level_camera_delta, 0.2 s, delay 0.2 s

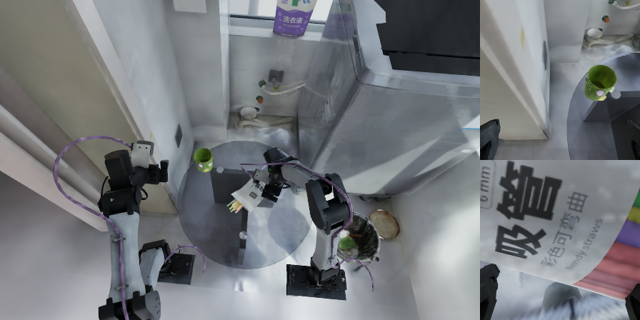R 164 992 453, -5 99 9, 40 -7 92, 90. L -271 715 420, 9 57 82, 99 -1 -11, 90. Camera 1026, 2 86 52, 100 -3 0

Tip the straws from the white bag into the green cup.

R497514512501503496500 L500500500
